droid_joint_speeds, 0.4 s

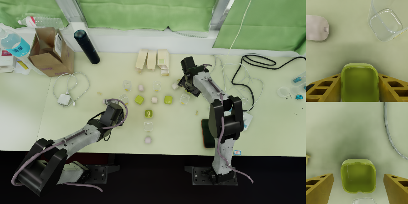R joints 15 129 98 -52 10 49, 449 -217 28, 16 -13 -98, -57 -82 1, 69. L joints -30 91 35 -6 -15 -26, 299 186 18, 52 0 -86, 0 -100 -1, 43. Camera 70 -26 903, 32 1 -95, 1 -100 -1

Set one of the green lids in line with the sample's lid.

[0.00, 0.03, 0.00, 0.03, 0.00, 0.00, 0.28, 0.00, 0.00, 0.00, 0.00, 0.00, 0.00, 0.69]
